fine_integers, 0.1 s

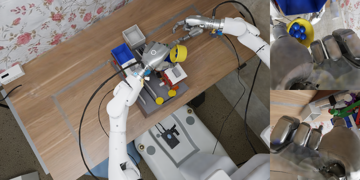R 590 -224 182, 4 74 -67, -100 5 0, 35, tips -63 -139 237, -59 -183 237, -29 -143 139, -8 -143 134, 11 -149 126. L 487 -87 328, 2 -63 -78, 67 -57 48, 75, tips -74 126 221, -77 218 222, -33 153 124, -12 156 120, 8 161 112. Camera 275 271 1205, 20 -14 -97, -58 -81 0
59029,-22375,18179,-16756,17635,7446,3532,-6337,-13861,23698,-5949,-18280,23739,-2906,-14279,13893,-829,-14337,13416,1136,-14893,12605,48696,-8662,32753,23163,8922,-2939,7478,-7434,12622,22141,-7666,21808,22173,-3294,15341,12377,-1152,15566,11959,810,16135,11240

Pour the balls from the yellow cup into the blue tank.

59030,-22381,18176,-16760,17640,7467,3723,-6324,-13891,23692,-5928,-18223,23728,-2906,-14279,13892,-829,-14338,13415,1135,-14895,12603,48962,-8451,32930,22568,8975,-3513,3275,-7449,12586,22135,-7684,21847,22164,-3299,15350,12364,-1152,15566,11958,810,16135,11239
